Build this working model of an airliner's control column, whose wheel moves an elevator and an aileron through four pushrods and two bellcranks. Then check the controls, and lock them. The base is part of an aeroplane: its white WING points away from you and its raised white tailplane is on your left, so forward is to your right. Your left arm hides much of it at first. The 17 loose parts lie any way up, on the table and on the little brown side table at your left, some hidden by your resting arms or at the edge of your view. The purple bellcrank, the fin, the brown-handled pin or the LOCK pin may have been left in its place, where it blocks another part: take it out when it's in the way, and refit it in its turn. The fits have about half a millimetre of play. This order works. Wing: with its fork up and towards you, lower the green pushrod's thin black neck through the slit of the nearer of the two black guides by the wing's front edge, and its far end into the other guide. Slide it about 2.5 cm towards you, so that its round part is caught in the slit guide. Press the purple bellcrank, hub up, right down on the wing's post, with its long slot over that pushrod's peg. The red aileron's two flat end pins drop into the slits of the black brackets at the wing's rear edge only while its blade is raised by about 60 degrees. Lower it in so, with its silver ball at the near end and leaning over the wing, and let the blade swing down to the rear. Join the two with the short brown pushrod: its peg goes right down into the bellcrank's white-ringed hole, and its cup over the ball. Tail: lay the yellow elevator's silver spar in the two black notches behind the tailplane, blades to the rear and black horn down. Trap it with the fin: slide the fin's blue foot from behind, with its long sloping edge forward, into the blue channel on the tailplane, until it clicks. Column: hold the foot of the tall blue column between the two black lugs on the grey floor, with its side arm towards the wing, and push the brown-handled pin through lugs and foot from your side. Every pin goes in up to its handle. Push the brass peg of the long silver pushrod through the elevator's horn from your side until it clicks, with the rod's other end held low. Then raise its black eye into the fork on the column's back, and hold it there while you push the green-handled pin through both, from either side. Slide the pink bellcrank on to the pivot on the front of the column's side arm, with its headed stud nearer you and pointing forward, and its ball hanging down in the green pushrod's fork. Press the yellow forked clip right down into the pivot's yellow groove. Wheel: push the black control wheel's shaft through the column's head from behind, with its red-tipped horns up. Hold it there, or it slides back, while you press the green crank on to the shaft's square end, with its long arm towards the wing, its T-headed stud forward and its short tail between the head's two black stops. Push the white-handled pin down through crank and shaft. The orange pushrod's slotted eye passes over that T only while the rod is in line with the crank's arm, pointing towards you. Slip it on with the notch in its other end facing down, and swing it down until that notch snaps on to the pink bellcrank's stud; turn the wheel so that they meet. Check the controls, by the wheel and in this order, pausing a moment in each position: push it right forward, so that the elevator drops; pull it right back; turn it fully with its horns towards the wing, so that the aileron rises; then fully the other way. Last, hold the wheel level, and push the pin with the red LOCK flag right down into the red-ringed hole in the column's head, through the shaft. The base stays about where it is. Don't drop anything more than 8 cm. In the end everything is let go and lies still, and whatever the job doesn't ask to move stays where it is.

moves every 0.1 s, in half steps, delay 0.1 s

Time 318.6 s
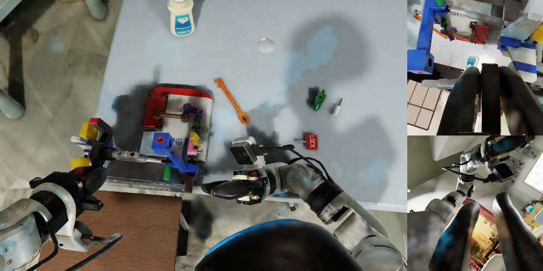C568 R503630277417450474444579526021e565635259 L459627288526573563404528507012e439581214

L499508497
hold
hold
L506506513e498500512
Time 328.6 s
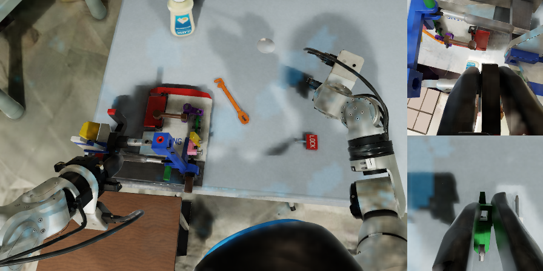C568 R570655338532579553589494454018e569624271 L463635296525574562404527507012e439581224

R497454558540500499490
R497434577556498496490
R490410585568492491490
R486394584573488489490
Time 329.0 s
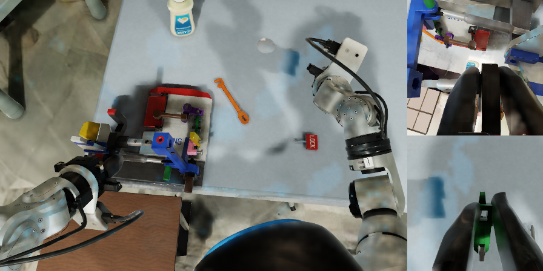C568 R569647348531564571589506455018e569623272 L463635296525574562404527507012e439581224

R472382571573480484490
R462376561572476482490
R452376543571470477490
R444372530570468475490
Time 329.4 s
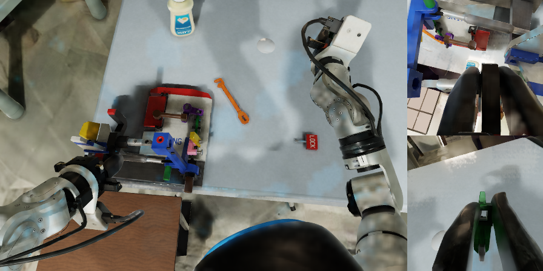C568 R563627359524526594595516472018e568623273 L463635296525574562404527507012e439581224

R433380511565464471490
R422384499563462471490
R413394481560460467490
R407400471560460465490
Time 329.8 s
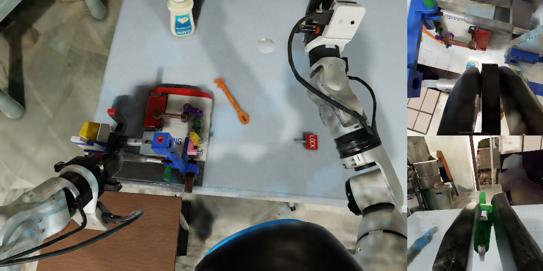C568 R551606361502486599600507499018e568622274 L463635296525574562404527507012e439581224

R402414454556458464490
R396424444555456462490
R394444433552456458490
R391452423552454458490
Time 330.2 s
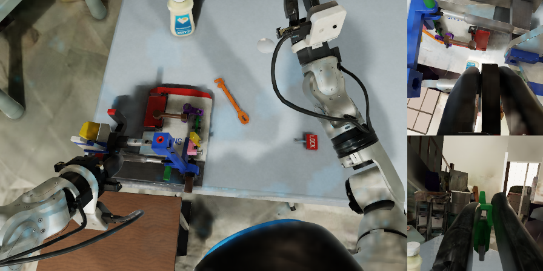C568 R534592353471457586596483523018e568621275 L463635296525574562404527507012e439581224

R393472415548456457490
R397486410546456457490
R404502404545456454490
R407512399546454452490
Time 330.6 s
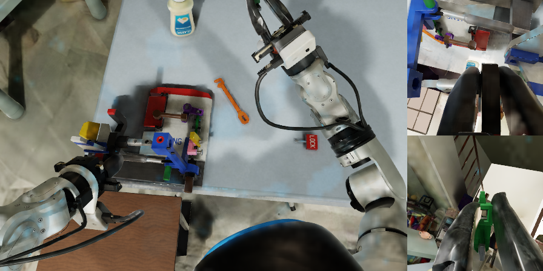C568 R516587338438448559578451539018e567619276 L463635296525574562404527507012e439581224

R416530398544456451490
R423542396544456451490
R435560398540458450490
R445568401540458450490
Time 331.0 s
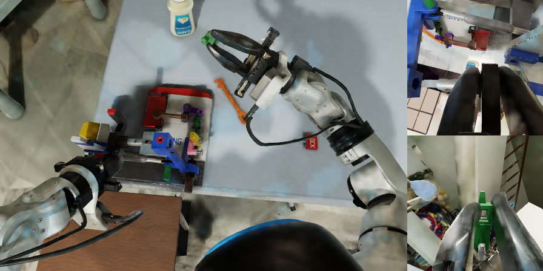C568 R501593319412459524548421539018e567617277 L463635296525574562404527507012e439581224

R458578406540460450490
R467582409540460450490
R482588422536464451490
R490586429532466454490
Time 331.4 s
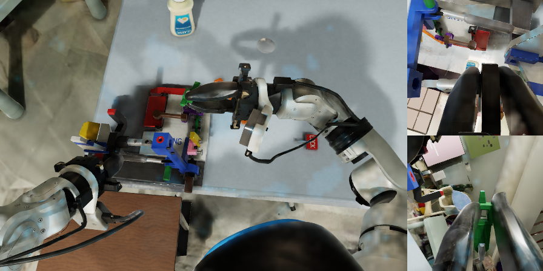C568 R495606302401486493512404525018e567616278 L463635296525574562404527507012e439581224

R498574442527472463490
R503564454523476470490
R504544470516484478490
R504530482511490485490
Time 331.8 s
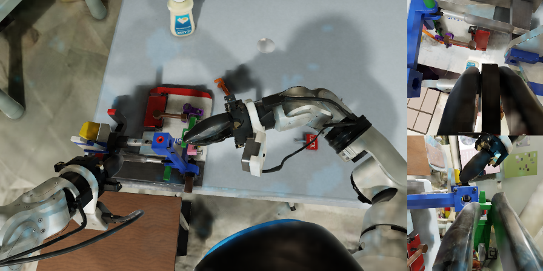C568 R495618292403510476487401509018e567615279 L463635296525574562404527507012e439581224

R503514492506494494490e494508498
R501506498e494510498
hold
R501500504
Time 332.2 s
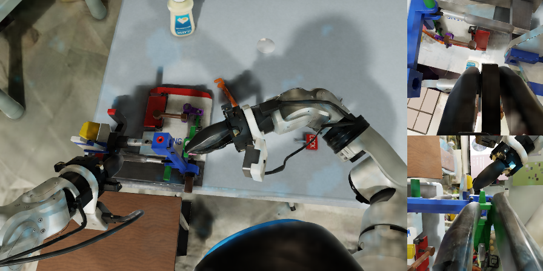C568 R495621290405516472482402504018e567615279 L463635296525574562404527507012e439581224

hold
hold
hold
hold
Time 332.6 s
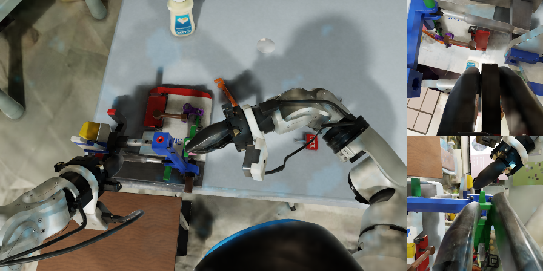C568 R495621291405516472482402504018e567615279 L463635296525574562404527507012e439581224

hold
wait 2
R494500500 L503498499
R487502502 L507498498
R489502502 L507498498
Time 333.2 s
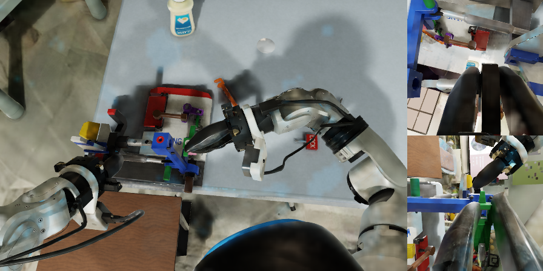C568 R495621291405515472483402505018e566616279 L463635296525574562404527507012e439581224

R489504502 L504496499
R487506502503502497490 L502496501
R489504502 L502496501
R489504502 L502496501
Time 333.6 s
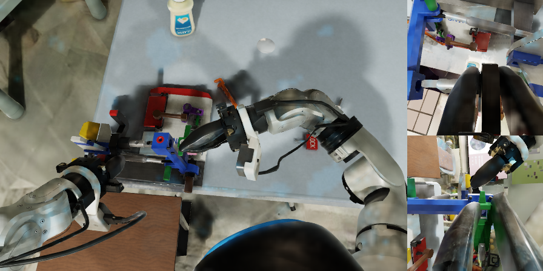C568 R493622291405515473483402506017e565616279 L464635295525575562404527507012e439581224

R485502499 L499496502
R487504500
R487506502
R487506502
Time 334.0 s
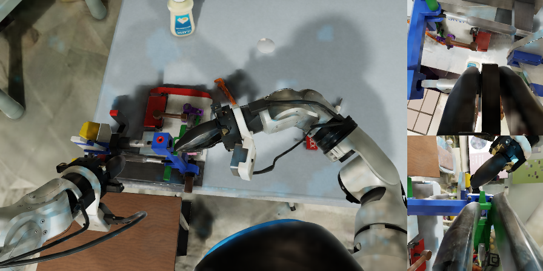C568 R491622291405515473483402505017e563617279 L464635295525574562404527507012e439581224

R489504501
R494502500
hold
hold
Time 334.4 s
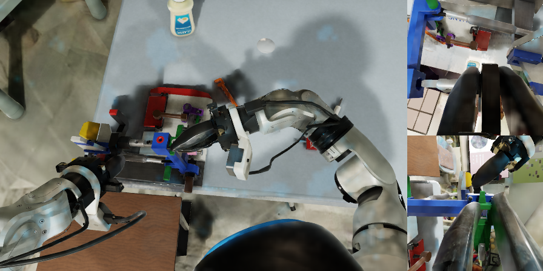C568 R489622292405515474482402506017e562617280 L464634296525574562404527507012e439581224

hold
hold
hold
hold
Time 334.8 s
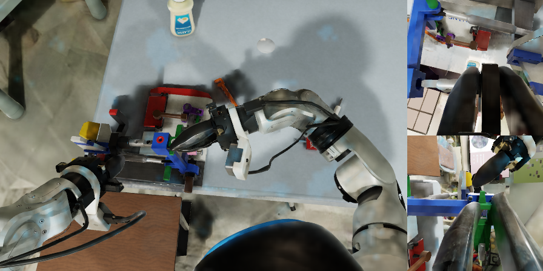C568 R489622292405516474482402505017e562617280 L464634296525574562404527507012e439581224

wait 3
L503500499
L503498499
L505498497
L507498498
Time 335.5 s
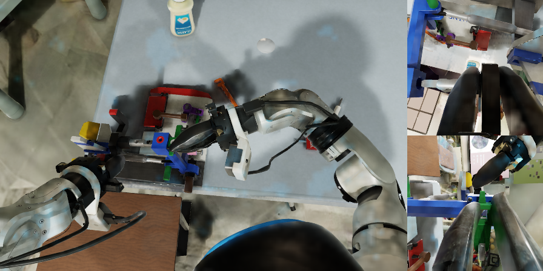C568 R489622291405516473482402504017e562617280 L464634296525574562404527506012e439581224

L507500498
L506500500
L506500500
L509498499
